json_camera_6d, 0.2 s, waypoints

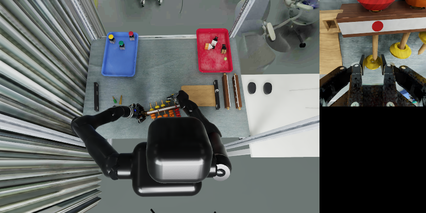R 97 -73 1303, -19 -13 97, -97 18 -17, 33. L -90 52 1275, 61 10 78, -23 -93 30, 21. Camera 1247, -2 -30 -96
{"right": {"position": [0.097, -0.073, 1.303], "rotation": [0.158, 0.974, 0.160, -0.969, 0.184, -0.166], "gripper": 0.033}, "left": {"position": [-0.090, 0.052, 1.275], "rotation": [-0.754, 0.361, 0.548, -0.230, -0.927, 0.295], "gripper": 0.021}}

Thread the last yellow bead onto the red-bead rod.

{"right": {"position": [0.095, -0.071, 1.306], "rotation": [0.157, 0.975, 0.159, -0.968, 0.184, -0.172], "gripper": 0.000}, "left": {"position": [-0.090, 0.052, 1.275], "rotation": [-0.754, 0.361, 0.548, -0.230, -0.927, 0.295], "gripper": 0.000}}
